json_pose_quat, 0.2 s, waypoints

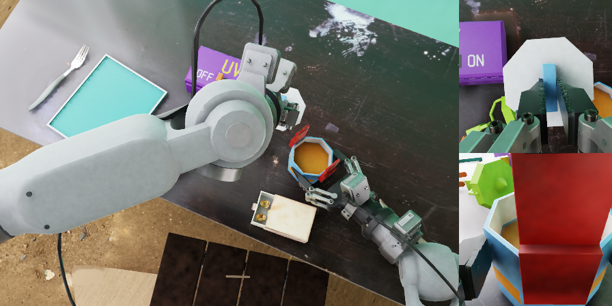R 643 -52 39, 56 77 -30, 81 -59 0, 78. L 675 31 174, 48 -16 -86, -12 -99 12, 10. Camera 368 34 863, 28 8 -96, 28 -96 0
{"right": {"position": [0.643, -0.052, 0.039], "rotation": [0.270, -0.719, -0.364, -0.527], "gripper": 0.078}, "left": {"position": [0.675, 0.031, 0.174], "rotation": [0.074, 0.965, -0.040, 0.250], "gripper": 0.010}}

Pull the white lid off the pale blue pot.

{"right": {"gripper": 0.060}, "left": {"position": [0.683, 0.032, 0.159], "rotation": [0.095, 0.954, -0.120, 0.259], "gripper": 0.000}}
